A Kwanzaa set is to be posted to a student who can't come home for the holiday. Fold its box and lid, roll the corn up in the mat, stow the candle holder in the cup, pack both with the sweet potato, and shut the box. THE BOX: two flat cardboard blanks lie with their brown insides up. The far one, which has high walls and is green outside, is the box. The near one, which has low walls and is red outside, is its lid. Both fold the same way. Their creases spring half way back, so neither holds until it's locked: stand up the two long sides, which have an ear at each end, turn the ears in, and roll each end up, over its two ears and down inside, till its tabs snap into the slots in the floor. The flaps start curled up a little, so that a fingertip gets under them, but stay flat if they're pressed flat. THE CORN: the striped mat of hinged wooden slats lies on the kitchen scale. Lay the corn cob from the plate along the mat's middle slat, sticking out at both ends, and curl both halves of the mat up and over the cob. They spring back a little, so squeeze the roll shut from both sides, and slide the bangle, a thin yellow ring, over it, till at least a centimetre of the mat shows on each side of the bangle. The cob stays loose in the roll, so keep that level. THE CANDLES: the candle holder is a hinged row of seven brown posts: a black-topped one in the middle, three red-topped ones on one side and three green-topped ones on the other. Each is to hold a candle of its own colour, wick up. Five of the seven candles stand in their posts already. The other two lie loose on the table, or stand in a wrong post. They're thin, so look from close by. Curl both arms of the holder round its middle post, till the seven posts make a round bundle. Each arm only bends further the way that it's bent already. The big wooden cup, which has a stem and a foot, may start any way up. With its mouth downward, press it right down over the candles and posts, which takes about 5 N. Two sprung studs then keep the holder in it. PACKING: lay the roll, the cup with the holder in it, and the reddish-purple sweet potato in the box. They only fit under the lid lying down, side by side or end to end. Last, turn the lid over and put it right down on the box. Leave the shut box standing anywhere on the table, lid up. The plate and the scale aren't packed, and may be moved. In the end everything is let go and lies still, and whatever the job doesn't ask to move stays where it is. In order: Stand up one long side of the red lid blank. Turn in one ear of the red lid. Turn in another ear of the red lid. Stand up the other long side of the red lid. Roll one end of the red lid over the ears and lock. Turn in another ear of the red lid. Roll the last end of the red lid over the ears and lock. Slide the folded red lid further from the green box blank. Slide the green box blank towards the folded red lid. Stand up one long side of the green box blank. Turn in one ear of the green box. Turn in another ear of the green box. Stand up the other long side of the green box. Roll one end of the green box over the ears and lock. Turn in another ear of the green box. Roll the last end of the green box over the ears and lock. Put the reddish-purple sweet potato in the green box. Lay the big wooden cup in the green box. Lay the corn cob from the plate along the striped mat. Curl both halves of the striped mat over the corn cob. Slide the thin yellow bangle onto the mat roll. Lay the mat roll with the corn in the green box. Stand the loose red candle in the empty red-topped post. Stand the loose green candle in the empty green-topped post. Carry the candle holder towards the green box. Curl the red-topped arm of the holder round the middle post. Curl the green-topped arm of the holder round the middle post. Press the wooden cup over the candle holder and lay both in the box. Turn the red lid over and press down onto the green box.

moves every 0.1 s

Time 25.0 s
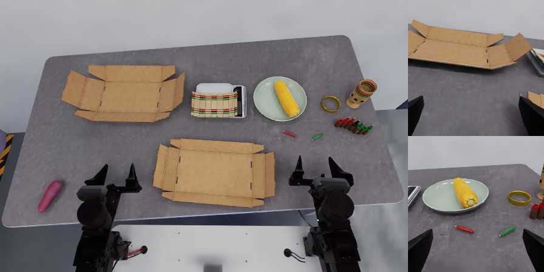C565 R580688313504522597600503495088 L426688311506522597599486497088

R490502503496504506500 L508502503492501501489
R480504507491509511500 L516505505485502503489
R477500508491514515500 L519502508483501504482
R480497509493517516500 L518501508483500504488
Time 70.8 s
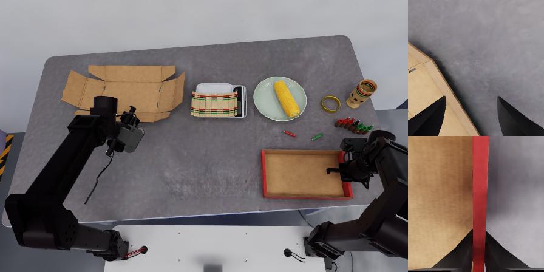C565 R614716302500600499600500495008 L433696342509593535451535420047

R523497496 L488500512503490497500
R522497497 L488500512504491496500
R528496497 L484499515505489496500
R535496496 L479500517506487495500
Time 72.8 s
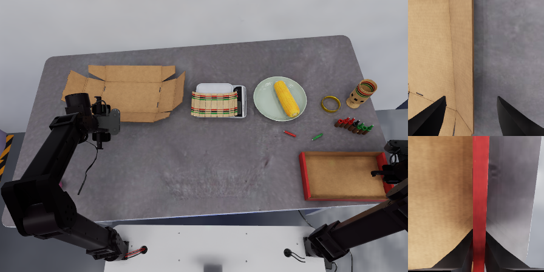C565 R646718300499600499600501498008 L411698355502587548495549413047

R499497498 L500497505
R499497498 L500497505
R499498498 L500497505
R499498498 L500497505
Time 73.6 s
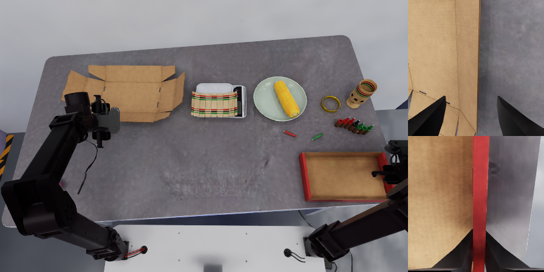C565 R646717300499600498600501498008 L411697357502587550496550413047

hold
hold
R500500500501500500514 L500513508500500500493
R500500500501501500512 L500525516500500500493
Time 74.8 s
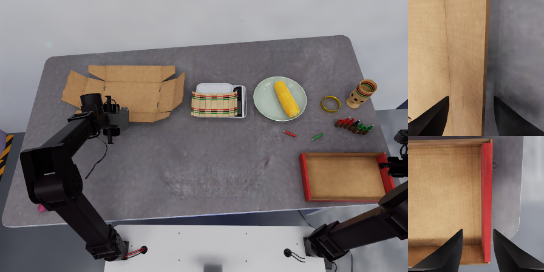C565 R641701301499600499600501494030 L411714367502587550496550414041

R468487508499510503500
R467491508499512503505 L499501500500499500481
R465494509498513503505 L499501500500499500481
R462495510498514503500 L499501500500500500489
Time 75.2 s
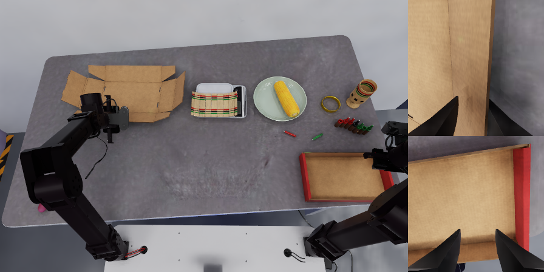C565 R628697305496600497598503481034 L411714368502586551497551414024

R474497506499510502500
R475496506499511501505 L500500500500500500491
R470495508499512501505 L500499501500500500491
R463494511498513502500 L500498503500500500495
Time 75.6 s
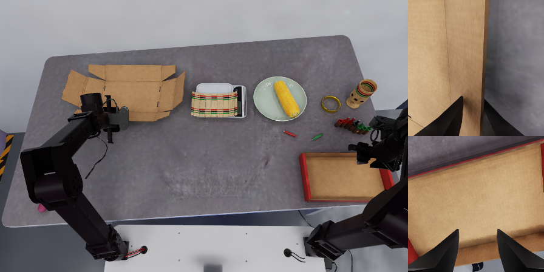C565 R617695308494600497595505470037 L411714368502586551497551414016

R475496507499510501500 L500498503
R475496506499511501505 L500497501
R471495507498512501505 L500497500
R463494510498513502500 L501497501
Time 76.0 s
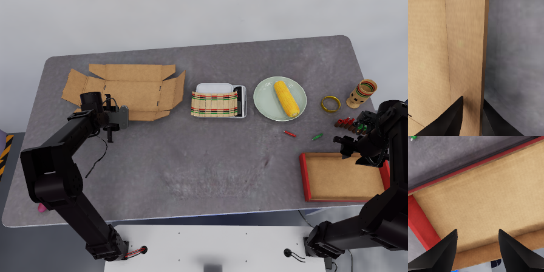C565 R606693311492600496591506459040 L411714368502586550497550414016

R475496506499511501500 L501497501
R476495507499511501500 L501496502500500500494
R472494508498512501500 L500494502500500500494
R464493510498513501500 L500494503
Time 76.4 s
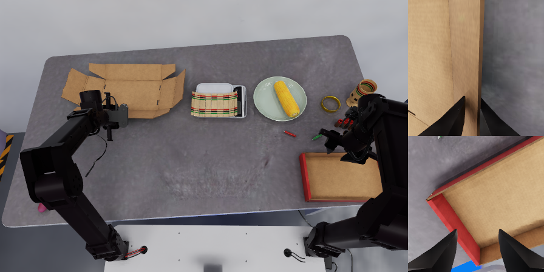C565 R596692313490599496586507450040 L411712369502586551496551414012

R476496507499511501505 L501497500
R477497507499511501508 L501495502499500500489
R472496509498512500506 L501494505499500500489
R465495511498513500500 L501494505499500500495
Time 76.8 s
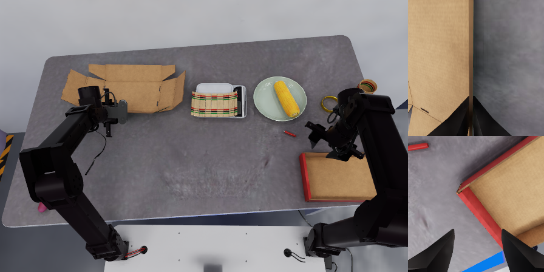C565 R583689317487599496578508438046 L411709372502585552496552415003

R477497506498511500500
R478498506498511500505
R472499509498512500505
R465499511498513501500 L500501498
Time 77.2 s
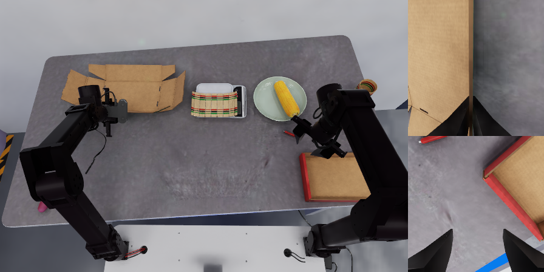C565 R573689319485599495571507430049 L411709372502586552496552414003

R477499508499511500500
R478500509499511500506 L501501484
R472501511499512500506 L501501470
R465502512498513501500 L501500462
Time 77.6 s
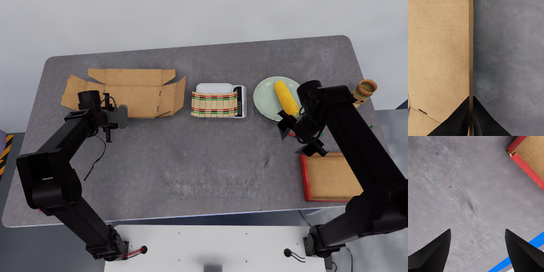C565 R561688322482598496562508422053 L411709367502586550496550414003

R477501509499510500500 L500500476
R478502509499511500506 L500500476500500500498
R473503510498512500506 L500500470
R465504512498513500500 L500501462
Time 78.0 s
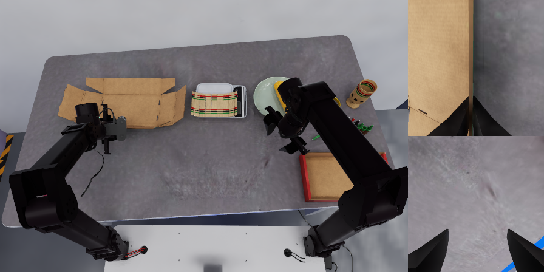C565 R548689325480598496551507414057 L412709354501586550497550414003

R477503509499510500500 L500501475
R477503509499511500505 L500500475500500499498
R473503511499512500505 L500500469
R464504512498513500500 L501501462
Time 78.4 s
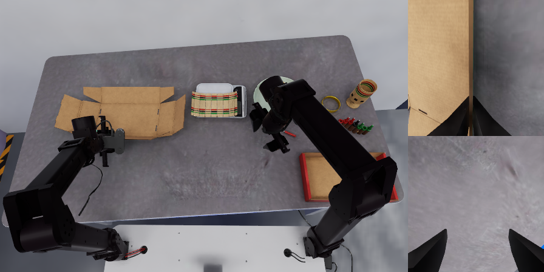C565 R539689328478597497541507409060 L412709344501586550498550414003

R477503509499510499500 L501501474
R477504509499511499506 L502501474
R473504511499512500506 L502501468500500500498
R465505512498513500500 L502501462
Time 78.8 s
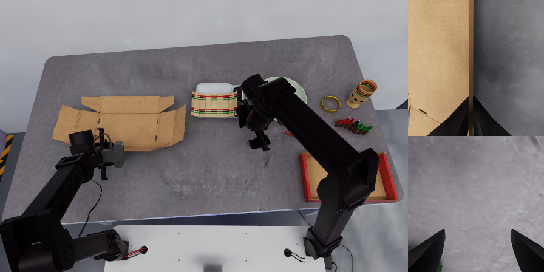C565 R525690332476597498528506404064 L413709331500586551498551414003

R477504509499510500500 L501501474
R477504509498511500506 L504501475
R473503511498512500506 L507500470
R465505511498513500500 L509501464
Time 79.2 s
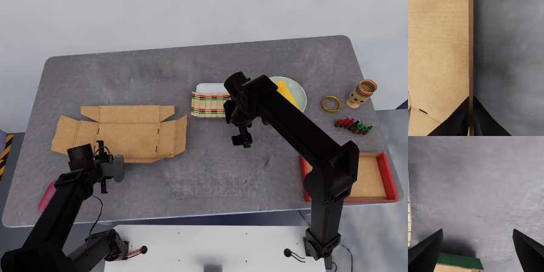C565 R514690335473596500516505401068 L414709320500586551499551414003

R477505507498510499500 L506501476
R478505508498511499505 L511501477500500500498
R473505511498512499505 L516501472
R466506511498513499500 L518501467
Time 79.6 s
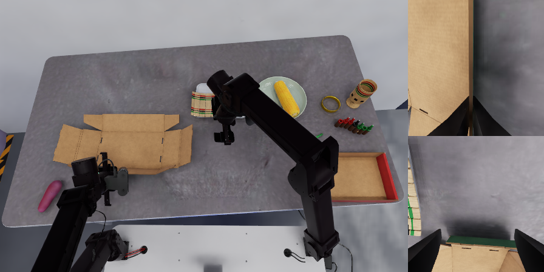C565 R502690339471596502504503400071 L419709311500586551498551414003

R479506506498510498500 L511501477
R495506503499506498500 L516502481499499499498
R504505502499503497500 L524501480
R504504502500502497500 L528501478
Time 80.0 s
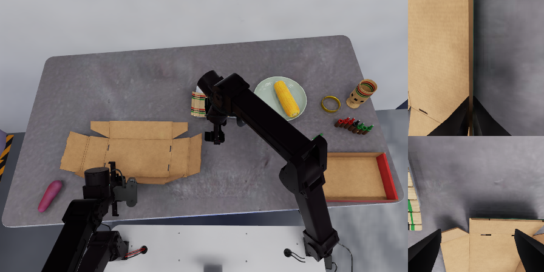C565 R497691339471596502499502400071 L426709304501586551497551414003

R504504502500502497500 L530502483
R504505502500502497500 L533502488500497499498
R504505502500501497500 L535502490500496499498
R503504501 L521502494499497498498
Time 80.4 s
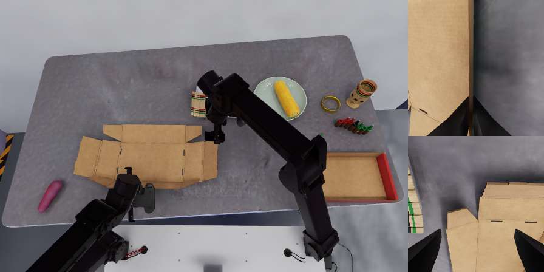C565 R498691340472596503498502400071 L439709300500586551497551414003

R502502500 L522501495499497498498
L531502493
L540502492
L526502495499499497498
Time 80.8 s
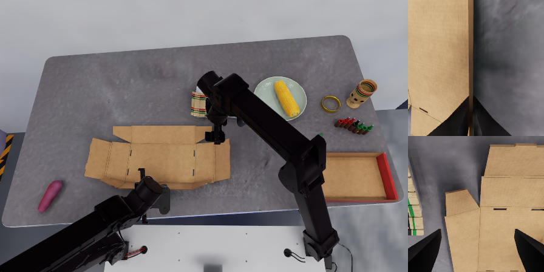C565 R498692340473596503498502400071 L449709299498586551499551414003

L527502495499500496498
L535502493498500496498
L543501492498500496498
L529501494498500496498
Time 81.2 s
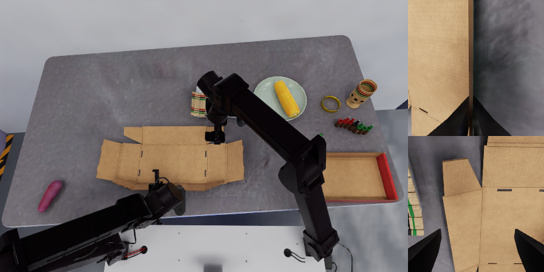C565 R498692340473596503498502400071 L461709298498586551499551414003

L529501494498500496498
L536501493498501497498
L543501492498501496498
L528501494499500496498
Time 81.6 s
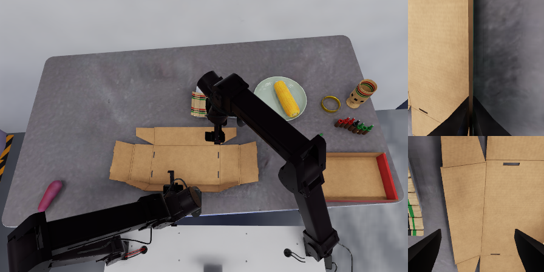C565 R498692340473596503498502400071 L472709296499586551499551414003

L528501494499500497498
L535501493498500497498
L543500492498500497498
L528500494498500497498
